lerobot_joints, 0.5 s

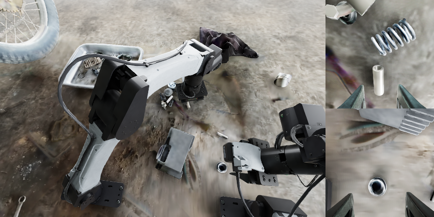R joints -2 56 39 -74 -30 -94, 123 -172 110, 0 50 -87, 100 4 2, 53. L joints -40 137 117 -70 0 -55, 357 -46 35, 0 -1 -100, 26 -96 1, 35. Camera 52 -2 562, 44 10 -89, 11 -99 -5
{"right_j1.pos": -1.6, "right_j2.pos": 56.3, "right_j3.pos": 38.8, "right_j4.pos": -73.6, "right_j5.pos": -30.1, "right_j6.pos": -93.9, "right_grip.pos": 54, "left_j1.pos": -40.0, "left_j2.pos": 137.4, "left_j3.pos": 117.1, "left_j4.pos": -69.5, "left_j5.pos": 0.3, "left_j6.pos": -55.2, "left_grip.pos": 36}

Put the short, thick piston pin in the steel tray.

{"right_j1.pos": -1.6, "right_j2.pos": 56.3, "right_j3.pos": 38.8, "right_j4.pos": -73.6, "right_j5.pos": -30.1, "right_j6.pos": -93.9, "right_grip.pos": 55, "left_j1.pos": -40.2, "left_j2.pos": 138.0, "left_j3.pos": 114.4, "left_j4.pos": -66.5, "left_j5.pos": -0.3, "left_j6.pos": -56.0, "left_grip.pos": 35}
